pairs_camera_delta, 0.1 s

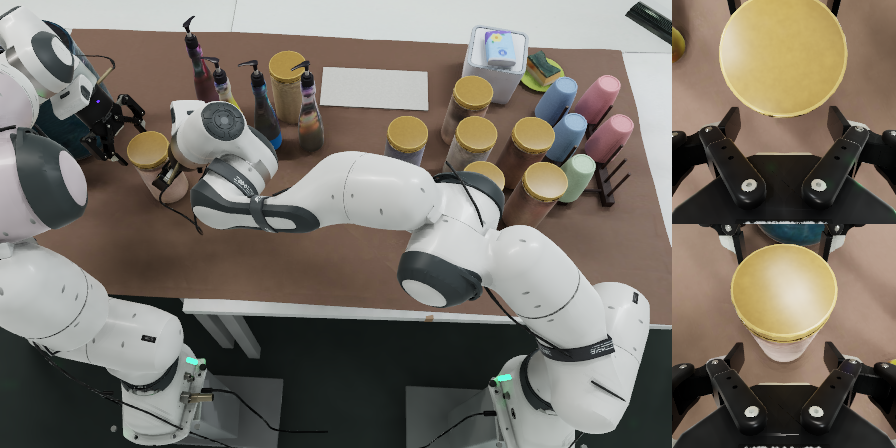R -363 -127 1117, -53 12 84, 45 -80 40, 82. L -446 -165 1132, 40 58 71, -44 80 -41, 82. Camera 1077, 0 -44 -90

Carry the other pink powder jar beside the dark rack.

R: position x=-22 y=-8 z=+8 rotation rx=+0.7 ry=-1.3 rz=+0.6 grip=-1 | L: position x=+17 y=+10 z=+0 rotation rx=+0.5 ry=+0.2 rz=+0.4 grip=+1
